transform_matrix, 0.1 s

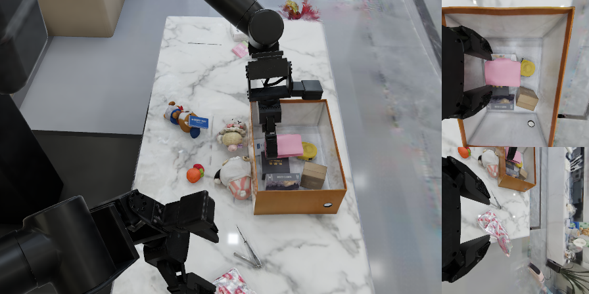R 368 -281 187, 62 0 -78, 0 -100 0, 82. L 482 102 46, 10 -17 -98, 7 -98 17, 70. Camera 385 -550 911, -3 60 -80, 100 5 0
right matrix: 0.784 -0.001 0.621 0.368 -0.001 -1.000 -0.001 -0.281 0.621 0.001 -0.784 0.187; gripper: 0.082
left matrix: 0.993 0.072 0.098 0.482 0.088 -0.982 -0.165 0.102 0.085 0.173 -0.981 0.046; gripper: 0.070

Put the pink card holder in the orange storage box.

right matrix: 0.784 -0.002 0.621 0.368 -0.001 -1.000 -0.003 -0.281 0.621 0.002 -0.784 0.187
left matrix: 0.993 0.071 0.097 0.483 0.086 -0.983 -0.164 0.103 0.084 0.171 -0.982 0.046; gripper: 0.082
